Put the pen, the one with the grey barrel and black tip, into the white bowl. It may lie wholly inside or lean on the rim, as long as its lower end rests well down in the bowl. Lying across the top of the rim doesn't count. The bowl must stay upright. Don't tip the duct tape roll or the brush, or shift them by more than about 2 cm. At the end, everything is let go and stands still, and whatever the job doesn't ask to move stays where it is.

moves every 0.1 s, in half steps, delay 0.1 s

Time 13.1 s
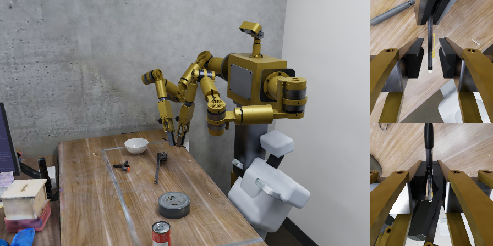C520 R486685670520589459533533588006e497642753 L495684667481598508541501591021e535614600

hold
hold
L506478498500500500514
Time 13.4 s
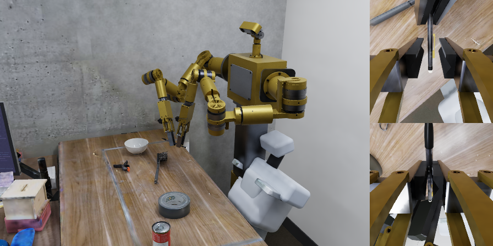C520 R486685670520589459533533588006e497642753 L495684667481598508541501591021e535613600

L513458494500500500514
L522430490501500502520
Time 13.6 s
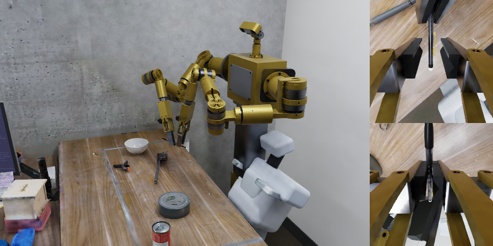C520 R486685670520589459533533588006e497642753 L496680666481598508541501591032e535611600

L533414485501500502513
L519444492501500502509
